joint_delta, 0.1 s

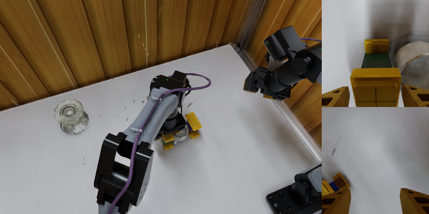R joints 5 79 72 -63 0 40, 300 -285 193, 34 3 -94, -54 -81 -22, 49. L joints -44 134 117 -76 0 -44, 320 5 66, -4 3 -100, 1 -100 -3, 49. Camera 5 145 803, 49 -19 -85, -36 -93 0

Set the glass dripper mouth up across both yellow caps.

R500500500500500500501 L500490588415500500501
